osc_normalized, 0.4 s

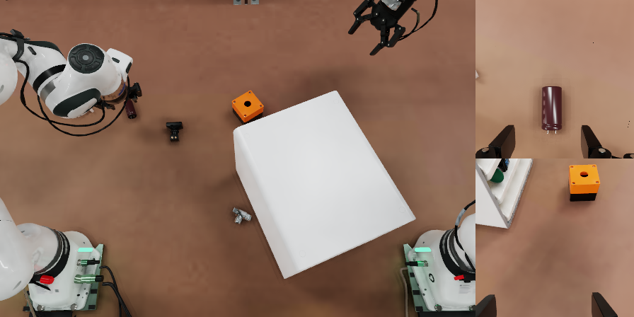R 576 -323 207, -32 48 -82, 83 55 0, 89. L 457 393 100, 29 11 -95, 36 -93 0, 65. Camera -112 18 1019, 38 2 -93, 0 -100 -2

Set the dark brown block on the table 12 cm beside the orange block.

[0.000, 0.000, 0.000, 0.000, 0.000, 0.000, -1.00, 0.067, 0.019, -0.205, 0.002, -0.002, 0.011, -0.45]
